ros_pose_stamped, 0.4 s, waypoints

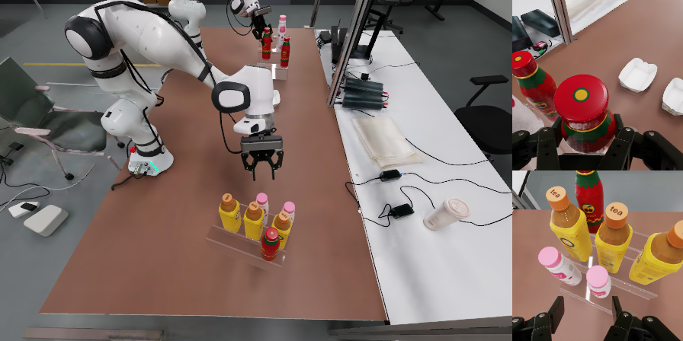R 545 -799 287, 8 -49 -87, -99 -10 -4, 62. L 551 304 248, 44 -55 -71, -78 -63 0, 58. Camera 534 -1246 930, -2 59 -80, 100 4 0
right_pose: {position: {x: 0.5451, y: -0.7991, z: 0.2867}, orientation: {x: 0.713, y: -0.652, z: 0.204, w: 0.158}}
right_gripper: {position: 0.0617}
left_pose: {position: {x: 0.5512, y: 0.3040, z: 0.2484}, orientation: {x: 0.833, y: -0.400, z: 0.345, w: 0.165}}
left_gripper: {position: 0.0577}

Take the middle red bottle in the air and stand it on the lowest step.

right_pose: {position: {x: 0.5430, y: -0.8148, z: 0.2730}, orientation: {x: 0.713, y: -0.645, z: 0.203, w: 0.182}}
right_gripper: {position: 0.0625}
left_pose: {position: {x: 0.5512, y: 0.3042, z: 0.2481}, orientation: {x: 0.833, y: -0.401, z: 0.345, w: 0.164}}
left_gripper: {position: 0.0397}
